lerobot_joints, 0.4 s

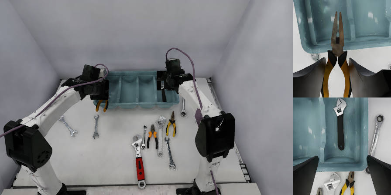R joints 14 112 103 -34 10 9, 512 -205 184, 73 0 -68, 0 -100 0, 92. L joints -20 109 99 -43 -7 -14, 453 155 169, 62 -10 -78, -7 -99 7, 45. Camera -52 -66 799, 62 -2 -79, -2 -100 0
{"right_j1.pos": 13.7, "right_j2.pos": 112.2, "right_j3.pos": 102.5, "right_j4.pos": -34.3, "right_j5.pos": 9.7, "right_j6.pos": 9.2, "right_grip.pos": 100, "left_j1.pos": -20.5, "left_j2.pos": 108.8, "left_j3.pos": 99.3, "left_j4.pos": -42.8, "left_j5.pos": -6.8, "left_j6.pos": -14.4, "left_grip.pos": 49}

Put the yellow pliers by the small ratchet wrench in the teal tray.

{"right_j1.pos": 14.3, "right_j2.pos": 112.3, "right_j3.pos": 100.4, "right_j4.pos": -36.4, "right_j5.pos": 9.5, "right_j6.pos": 10.3, "right_grip.pos": 100, "left_j1.pos": -17.4, "left_j2.pos": 121.1, "left_j3.pos": 119.0, "left_j4.pos": -46.4, "left_j5.pos": -4.9, "left_j6.pos": -14.5, "left_grip.pos": 0}
